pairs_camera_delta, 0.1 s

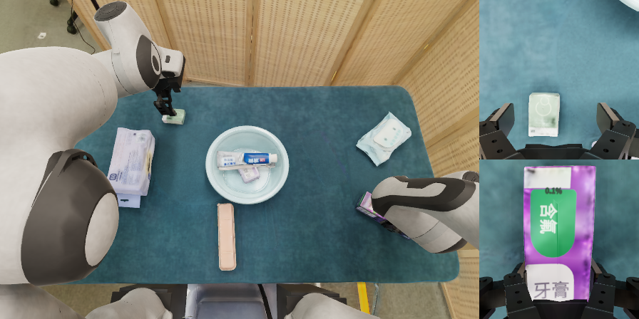R 465 174 804, 0 37 93, -54 78 -31, 50. L -203 -182 813, 16 34 93, -7 94 -33, 78. Camera 839, 0 -37 -93

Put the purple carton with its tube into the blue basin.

R: position x=-1 y=-8 z=-23 grip=-1 | L: position x=-32 y=-15 z=+26 rotation rx=-1.1 ry=-4.3 rz=+2.2 grip=+1
